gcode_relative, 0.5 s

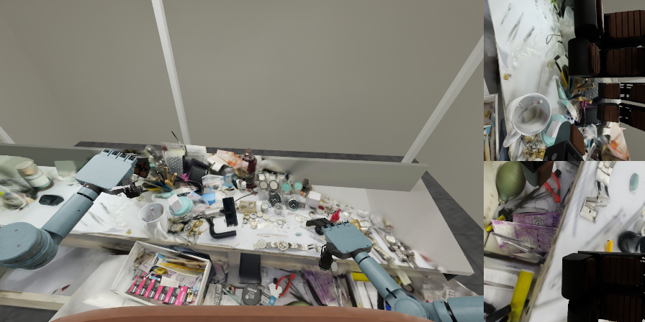R 406 -284 6, -16 7 -98, -96 21 17, 137, tips -78 -45 123, -122 -198 97, -97 -211 93, -14 -82 62, 5 -92 53. L 508 330 251, 25 3 -97, 96 11 25, 36, tips -73 78 104, -75 122 111, -53 135 111, -12 83 62, 8 92 53. Base. Camera 57 0 698, 78 1 -63, 1 -100 -1

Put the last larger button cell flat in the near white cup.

T1 G91 G1 X-4.0 Y-0.7 Z-2.3 A0.0 B0.0 C0.0 S144.9
T1 M100 (thumb) -0.3 1.3 0.3
T1 M100 (index) -2.5 -3.6 -3.6
T1 M100 (middle) -2.6 -4.0 -4.1
T2 G91 G1 X0.0 Y0.0 Z0.0 A0.0 B0.0 C0.0 S36.4
